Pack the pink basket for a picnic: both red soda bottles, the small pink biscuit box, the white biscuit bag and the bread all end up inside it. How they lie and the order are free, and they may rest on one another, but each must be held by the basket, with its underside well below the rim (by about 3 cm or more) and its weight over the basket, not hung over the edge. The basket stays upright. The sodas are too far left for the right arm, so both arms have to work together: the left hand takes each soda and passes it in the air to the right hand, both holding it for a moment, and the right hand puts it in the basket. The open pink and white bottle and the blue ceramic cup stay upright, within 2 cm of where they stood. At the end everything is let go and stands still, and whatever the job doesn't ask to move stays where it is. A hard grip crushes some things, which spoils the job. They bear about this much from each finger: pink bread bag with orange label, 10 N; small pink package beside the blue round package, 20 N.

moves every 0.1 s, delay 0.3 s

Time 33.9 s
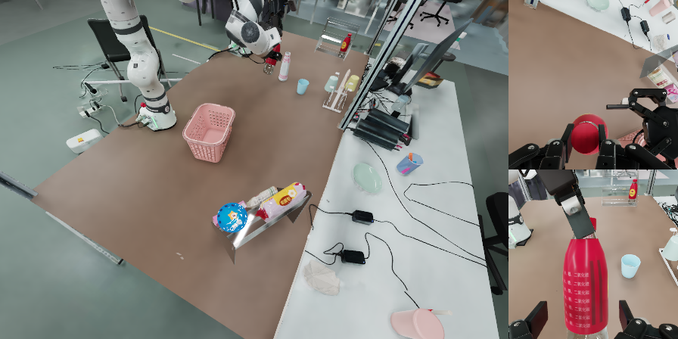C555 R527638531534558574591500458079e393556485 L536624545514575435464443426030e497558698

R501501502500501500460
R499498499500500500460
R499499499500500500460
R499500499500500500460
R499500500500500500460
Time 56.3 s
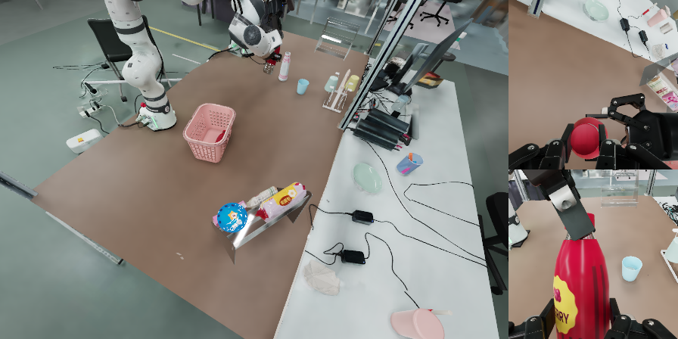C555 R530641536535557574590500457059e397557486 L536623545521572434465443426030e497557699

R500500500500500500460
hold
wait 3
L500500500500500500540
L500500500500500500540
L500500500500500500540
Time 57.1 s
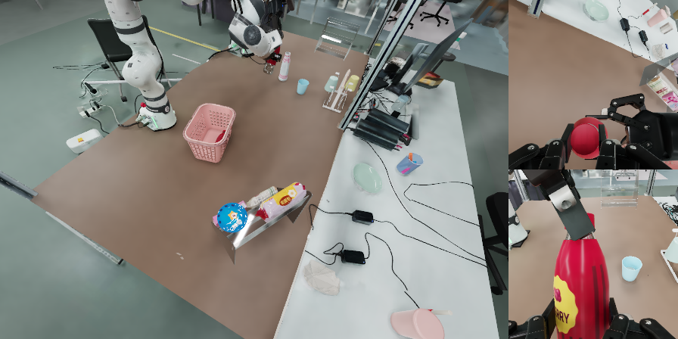C555 R530641536535557574590500457057e397557486 L536623545521572434465443426030e497557699

L500500501500499500540
L497490510500499500540
L495482518500500499532
L493479523501500500524
L496490514501500500515
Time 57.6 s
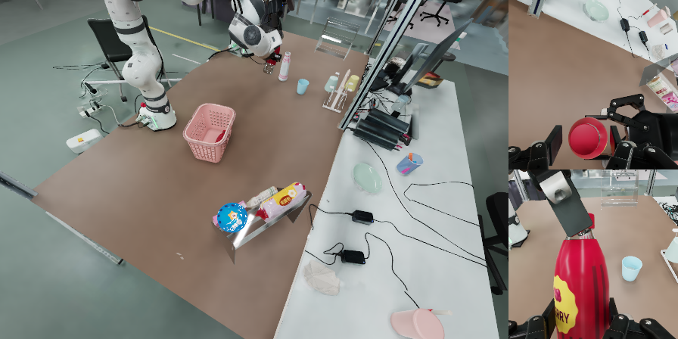C555 R530642536535557574590500457057e397557486 L536623545521572434465442426061e497557700

L498495508501500500506
L498494507
L497490510
L497492511
L498496508
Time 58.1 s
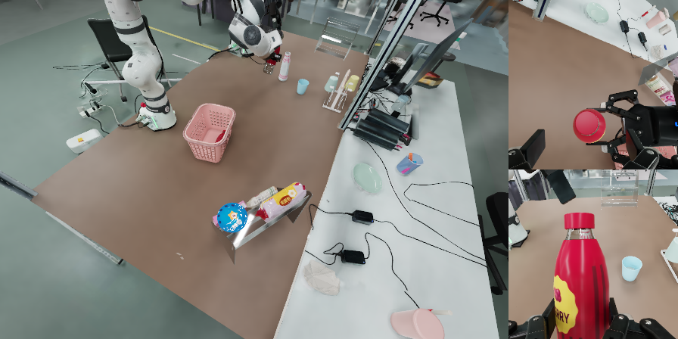C555 R530642536535557574590500457057e397557486 L534616551521572434465443426089e493555707

L499496507
L498495507
L498494508
L498496507
L500498505
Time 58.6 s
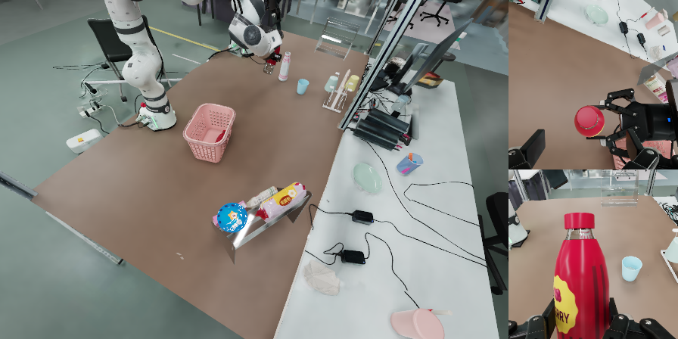C555 R530641536535557574590500457057e397557486 L533612554521572434465443426089e491555710

L500500503
hold
hold
hold
hold
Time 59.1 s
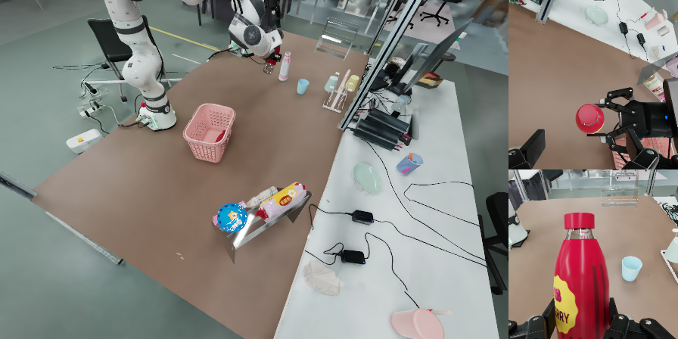C555 R530641536535557574590500457057e397557486 L532610556521572434465443426089e490554712

hold
hold
R498501497499499500490e499500500
R494504489496498500490e496499499
R487508476493497501490e491498498
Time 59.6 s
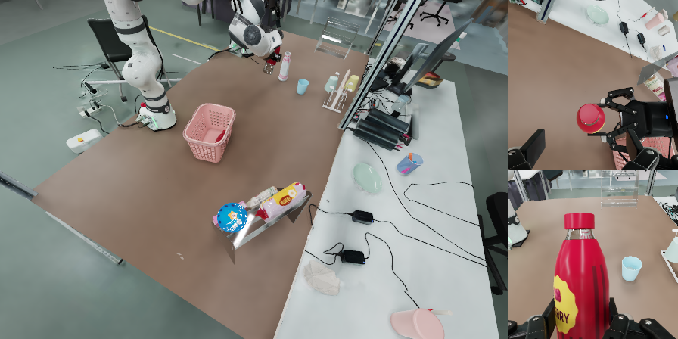C555 R530641536535557574590500457057e396557486 L532610556521573435465443426089e490554712

R479512464490496502490e486497498
R472516455487495503490e482496498
R465520447484494504490e480496499
R459522440483494506490e478496500
R452523433482494507490e476497501
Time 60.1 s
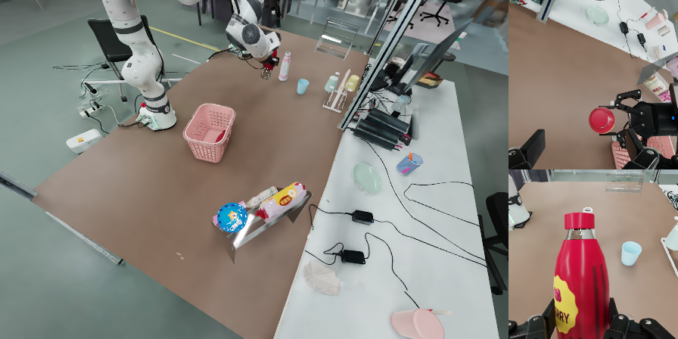C555 R524645525531566569592496462057e393556486 L532610557521573435465443426089e490554712

R446524430481494509490e476497503
R440524429480494510490e475498505
R436522428481494512490e475499506
R434518430482495513490e476500507
R433515434483496513490e478501509
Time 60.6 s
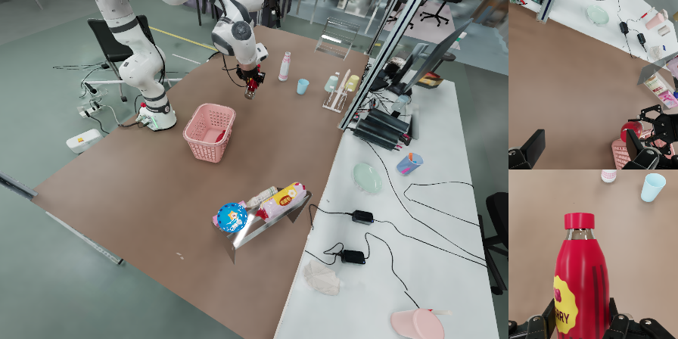C555 R501657491516587546597496474057e382555486 L532610557521573435465443426089e490554712

R435512440484497512490e478501511
R438509447486497512490e481502511
R446505455488498511490e485502509
R456503464490499509490e489502508
R466501474492499507490e491502507
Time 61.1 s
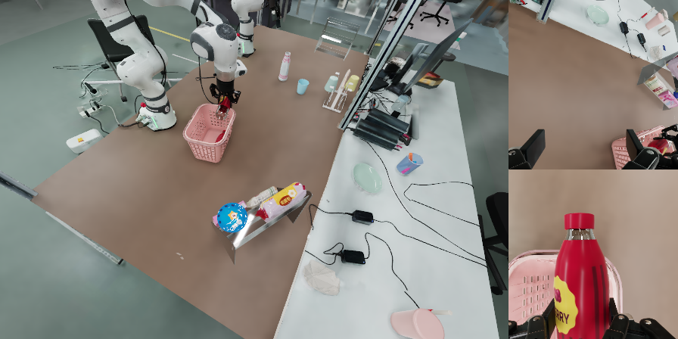C555 R468666456492598518598511481057e371555489 L532610557521573435465443426089e490554712

R479501485495499505490e495501504
R493500495e499500501
hold
hold
hold
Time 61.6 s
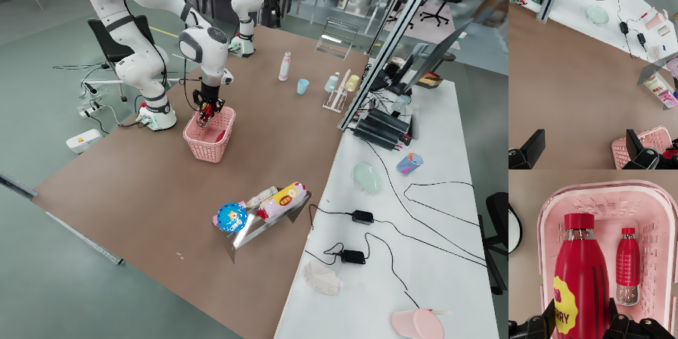C555 R450667442480598504596521482057e366556492 L532610557521573435465443426089e490554712

hold
R499511499
R499523500
R499531499
R499529499
R499526499
R499527500500501500490
R499529500
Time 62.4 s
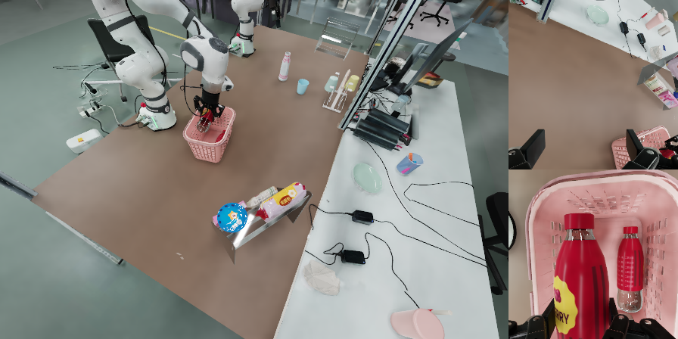C555 R450676442479598504596522481057e370555490 L532610557521573435465443426089e490554712

R500528499
R498528499500500501490
R496527500
R495527500
R493526500
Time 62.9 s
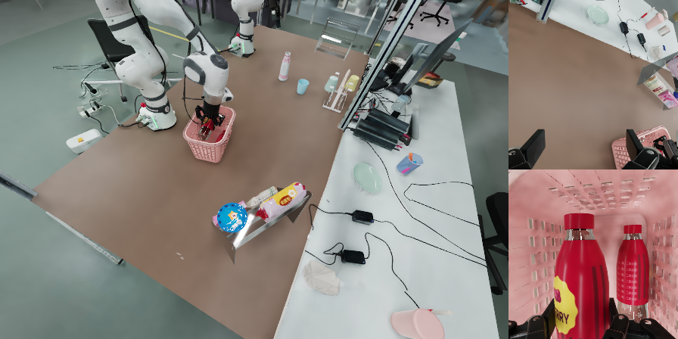C555 R449690443478597505596522481057e377555486 L532610557521573435465443426089e490554712

R493526500
R494525500
R496523500
R497521500
R499518499
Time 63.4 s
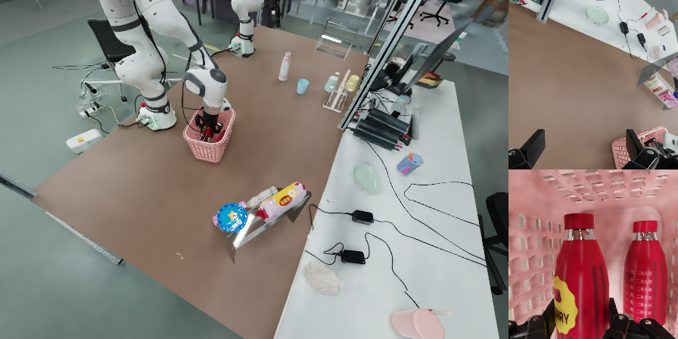C555 R446704443477597505595523481057e386555480 L532610557521573435465443426089e490554712

R499517499
R500510499499500499514
R500504499499500499507
R499500499500500500507
hold
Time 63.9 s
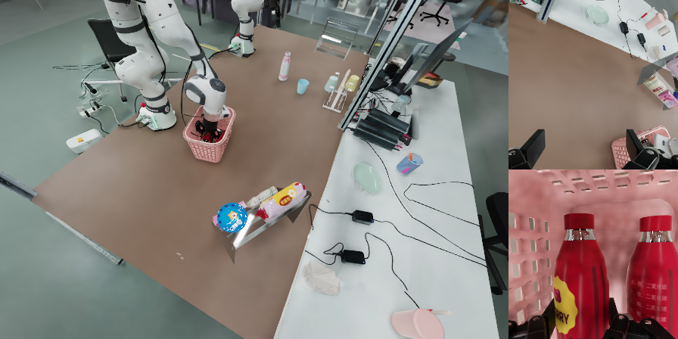C555 R445714443477597505595523481057e393557475 L532610557521573435465443426089e490554712

R499496500
R500492499
R500488500
R500488500
R498493501500500500472
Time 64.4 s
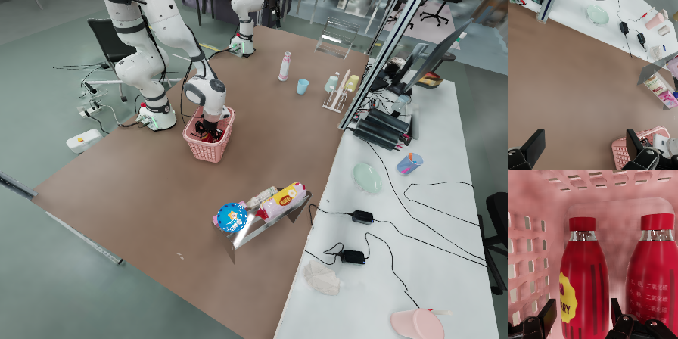C555 R445713443477597505595523481064e394557475 L532610557521573435465443426089e490554712

R497498502500500500472
R495500502500500499475
R495499502500500499484
R495499501500500499494
R495500501
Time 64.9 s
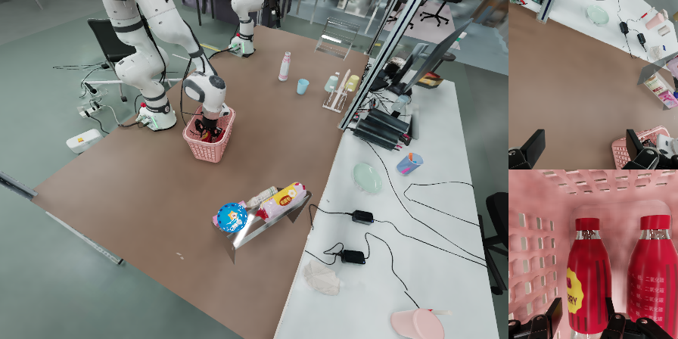C555 R445710443477597505595523481047e390556478 L532610557521573435465443426089e490554712

R501486499
R505473499
R512457498
R515454499
R515452498500500499500
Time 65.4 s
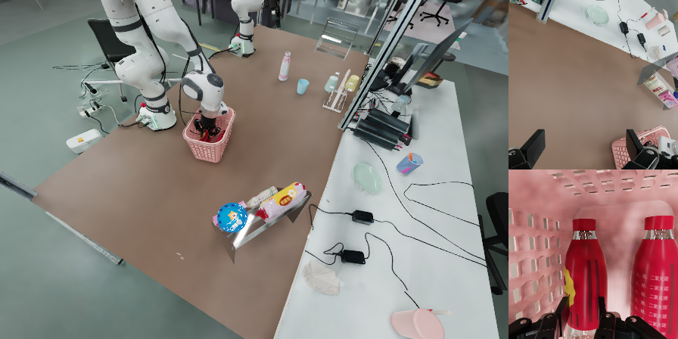C555 R444707443478598504596522481036e386555480 L532610557521573435465443426089e490554712

R512452498500500498500
R507450500500500495506
R505449501500500493506
R502449501499500492508
R502450501499500493500
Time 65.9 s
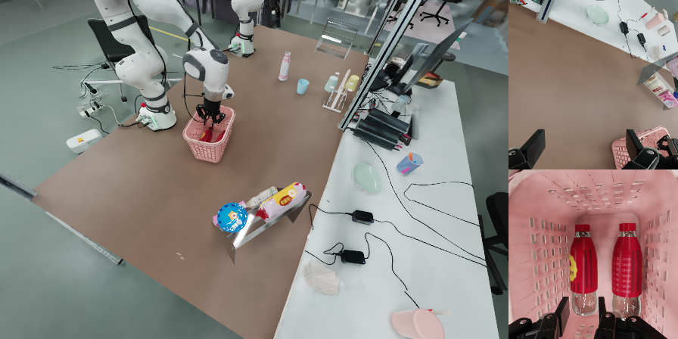C555 R452682442481598503596519480037e373555488 L532610557521573435465443426089e490554712

R501472501500500496500
R500493500
R500507500
R501503500
R500499500
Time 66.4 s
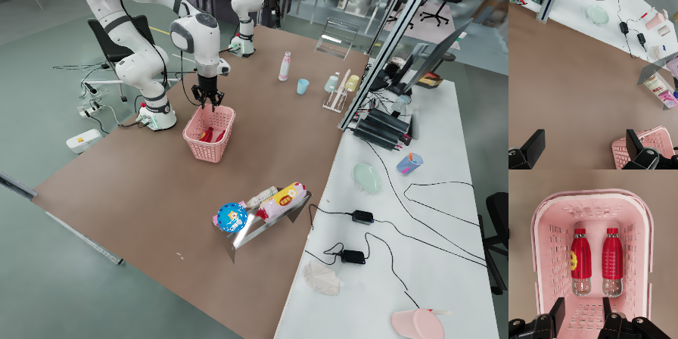C555 R453660442492600502598509480046e358558497 L532610557521573435465443426089e490554712

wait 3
R502499498e502499499
R508495491500502500500e509497495
R518491481499505500500e520495488
R527488469499507500500e532493480
R533487459499509500500e540493474
R536487449499512500500e546495469
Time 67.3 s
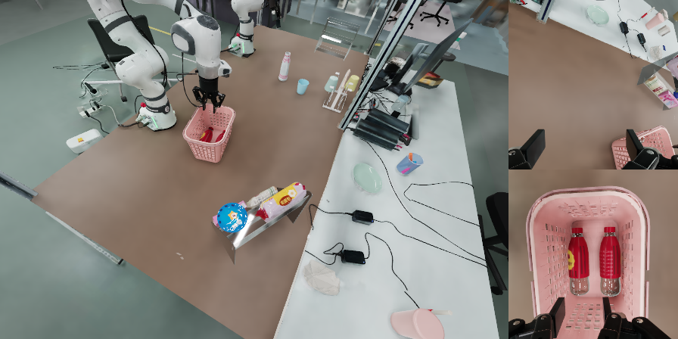C555 R456660439492600502597508478046e361557494 L532610557521573435465443426089e490554712

R538490441498513501500e551499464
R538495435498514501500e553505459
R536499429497515501500e553511456
R532504423497515501500e552517454
R528509423496515502500e550523454
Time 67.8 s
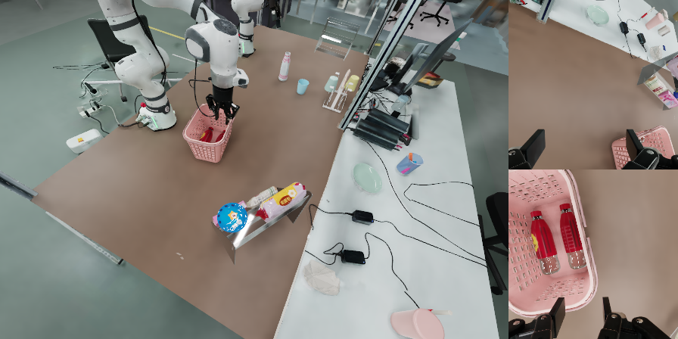C555 R474654415493600500591506458046e382555480 L532610557521573435465443426089e490554712

R523515424496515502500e546529453
R518519427495514503500e541533456
R512521433496513502500e535535460
R507521440496512502500e529535465
R503519449496510502500e522532470
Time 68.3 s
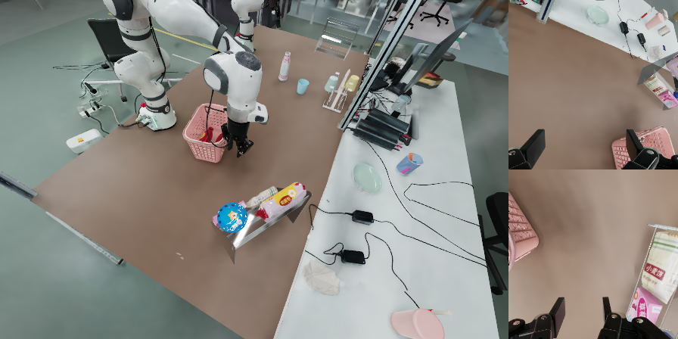C555 R488660375491599495575504434046e407566458 L532610557521573435465443426089e490554712

R502517461497508502500e517528476
R501513472497506501500e512522483
R500507484498504501500e506513490
R500501494e502505496
hold
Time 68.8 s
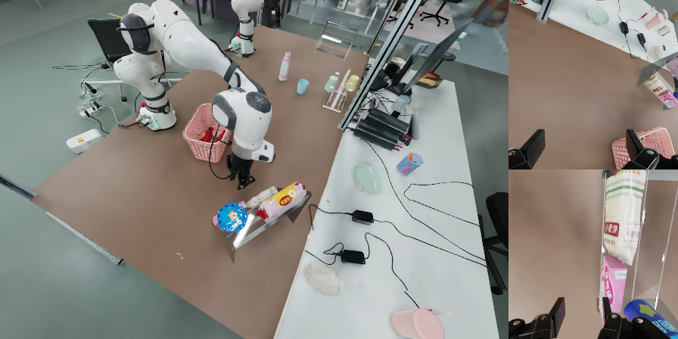C555 R491671348487599491561501421046e420581442 L532610557521573435465443426089e490554712

hold
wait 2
R503510493
R506519487
R509526483
R509524483
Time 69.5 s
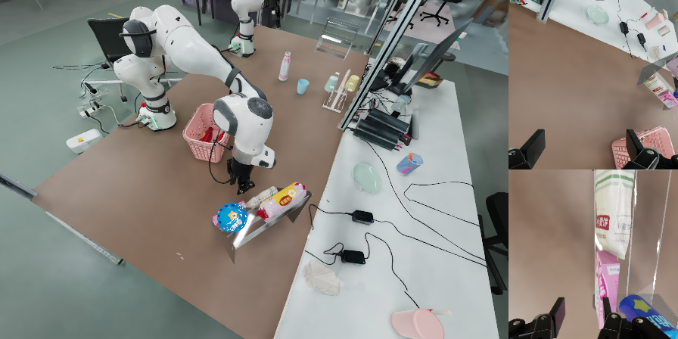C555 R491672345486598490559500419046e421585440 L532610557521573435465443426089e490554712

R507520487
R505521489
R503523494
R502523497500501499500
R499517501
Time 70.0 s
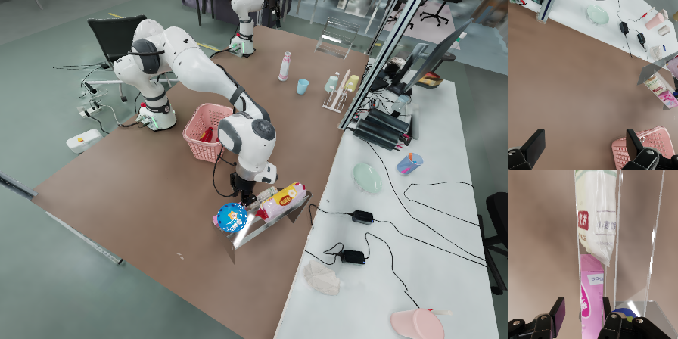C555 R494684338485598490559500419046e426595434 L532610557521573435465443426089e490554712

R497511504
R498512504
R499516502
R501521500
R501521499
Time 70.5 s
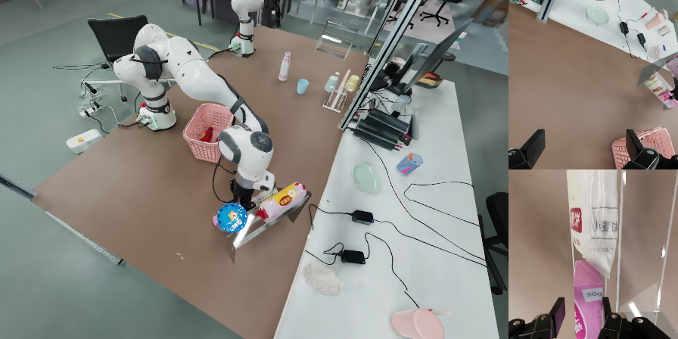C555 R494693337485598490558500419046e427599432 L532610557521573435465443426089e490554712

R501511499500500500482
R500502500500500500482
R500497500500500500485
R499499501500500500494
R500501500
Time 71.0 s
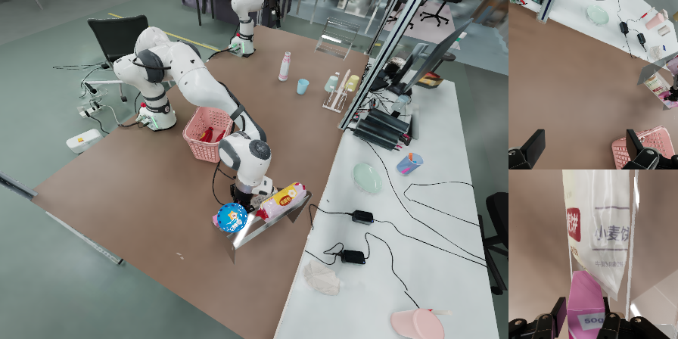C555 R494702338485598490558500419039e428601431 L532610557521573435465443426089e490554712

hold
R499490502
R498480504
R495466509
R494461512
R492458513
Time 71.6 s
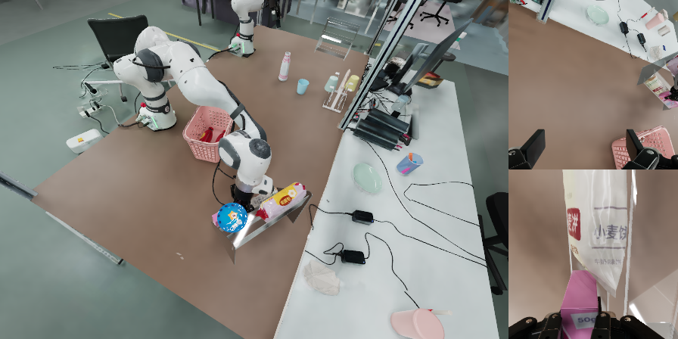C555 R494699338486598490558500419028e427599432 L532610557521573435465443426089e490554712

R491457514
R491457514
R491457515
R491457514
R491457514
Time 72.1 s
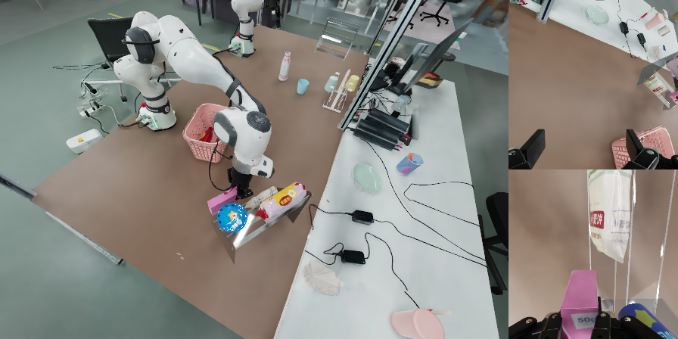C555 R490678343486598490558500418028e422587438 L532610557521573435465443426089e490554712

R494475508
R498495503
R500507499
R500502498
R499497500
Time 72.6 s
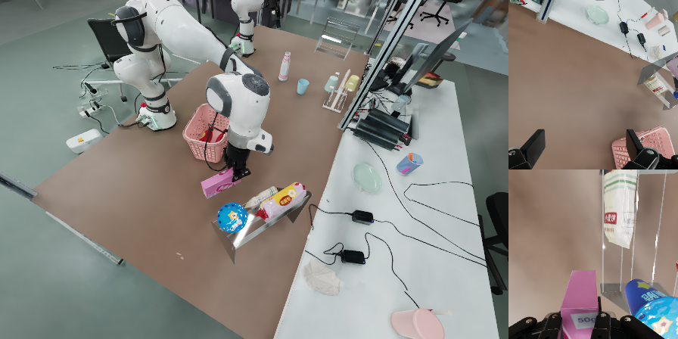C555 R487659349486598490558500418028e417577444 L532610557521573435465443426089e490554712

hold
hold
hold
hold
hold
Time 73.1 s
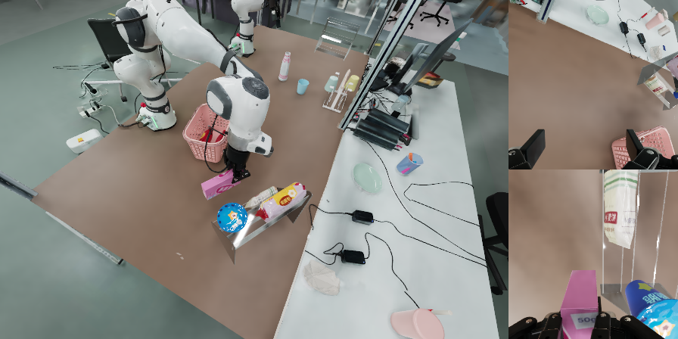C555 R487660349486598490558500418028e417577444 L532610557521573435465443426089e490554712

R501498502500499500500e499498502
R502495510501498499500e497493506
R504491522501496499500e492486514
R504488534501494499500e487479521
R503486544501492499500e482475527
R501486551501490499500e477473532
R498486559500489499500e472472536
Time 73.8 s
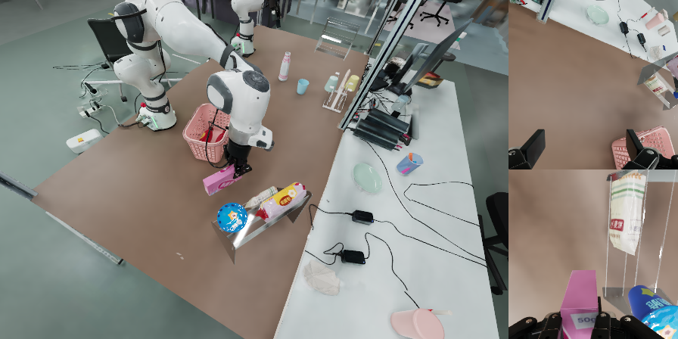C555 R488657355487599490562501421028e415574448 L532610557521573435465443426089e490554712

R494488565500488499500e466473540
R489491570500487499500e460475541
R483494570500486499500e456479541
R478499570500486499500e452484540
R474504570500486499500e449489538
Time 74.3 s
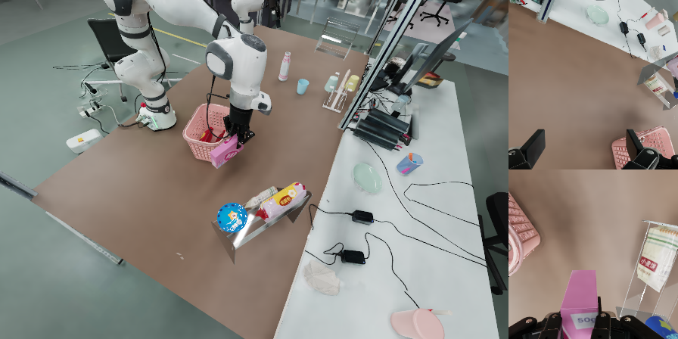C555 R488650385490599490576501436028e401561465 L532610557521573435465443426089e490554712

R470508566499486500500e447494535
R468512561499486500500e447499531
R466515554498487500500e449503527
R467518546498489499500e451507523
R468518538498490500500e456509519
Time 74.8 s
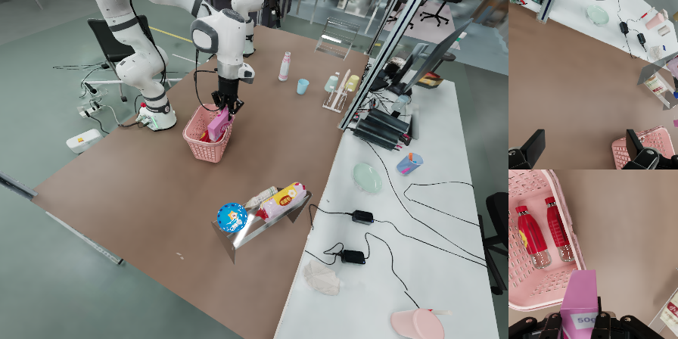C555 R474651421493599488591501458028e376555484 L532610557521573435465443426089e490554712

R472517531499491500500e463510515
R478515523499493500500e471509511
R484512516499495499500e478508507
R491507509e488505504
R497502503e497501502
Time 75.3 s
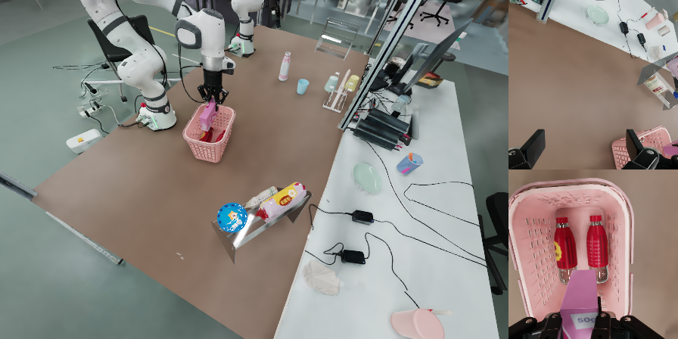C555 R458659442496599484597501477028e354558494 L532610557521573435465443426089e490554712

hold
hold
hold
hold
hold
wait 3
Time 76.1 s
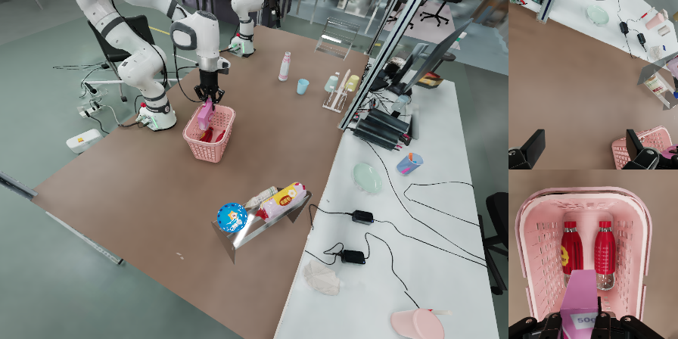C555 R454662446497599483598500480028e348560496 L532610557521573435465443426089e490554712

R500512500
R500523500
R500532500
R500529499
R500527499
R500528499
R499529499
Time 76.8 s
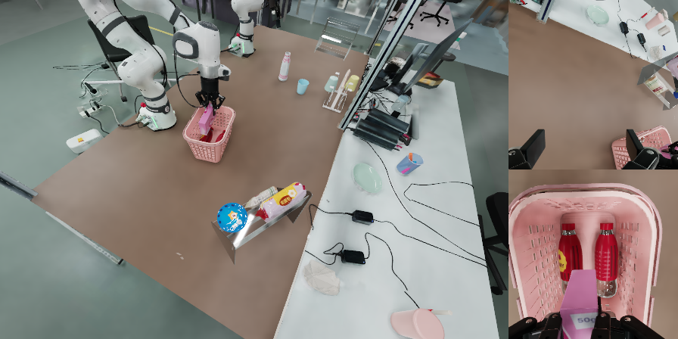C555 R454671446497599484598500480028e353559494 L532610557521573435465443426089e490554712

R499528499
R500527499
R500528499
R500528499
R500527499
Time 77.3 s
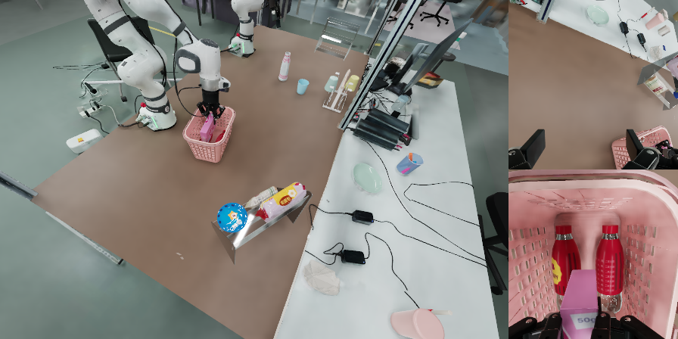C555 R454686446497599484598500480028e362556491 L532610557521573435465443426089e490554712

R500523499
R500521499
R500518499
R500518500
R500518500
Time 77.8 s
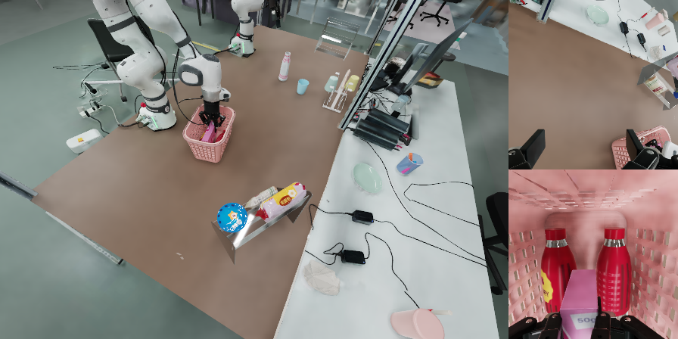C555 R454699446497599484598500480028e375555487 L532610557521573435465443426089e490554712

R500518500
R500511499499499500510
R500503499499499500510
R500499499499500500509
hold
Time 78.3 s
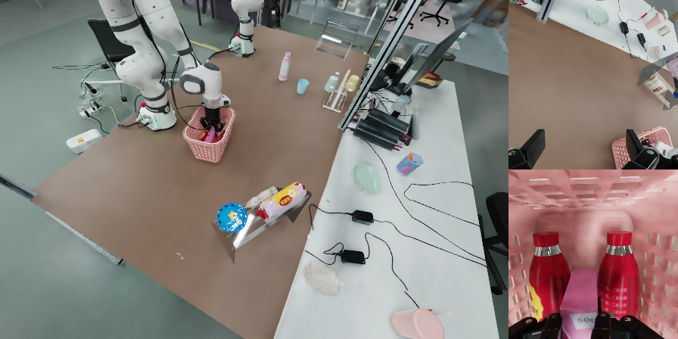C555 R454708446497599484598500480029e384555482 L532610557521573435465443426089e490554712

R499487500
R499473500
R499460501
R497459503
R497458502501499501513
